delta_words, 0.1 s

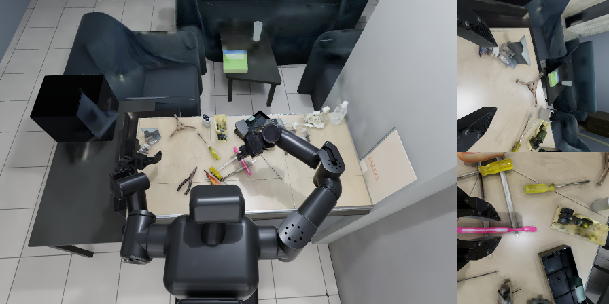R 103 1184 613, -12 97 23, 90 0 44, 29. L -350 1146 631, 24 59 77, 95 0 -30, 103. Camera 1260, 2 88 47, 100 -2 0

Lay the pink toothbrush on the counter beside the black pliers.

R right 4 up 1 near 1 tipaway 0 close 1
